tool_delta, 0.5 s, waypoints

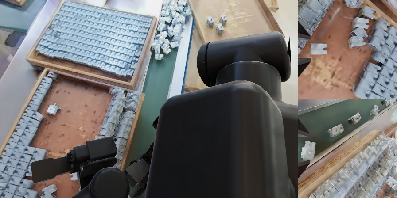R -60 775 28, -48 70 -53, -73 1 68, 39. L -202 680 70, -37 92 -9, -31 -3 95, 32. Camera 830, 0 91 42, 100 0 0

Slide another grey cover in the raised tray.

R502500503499499499501 L500500500500500500498
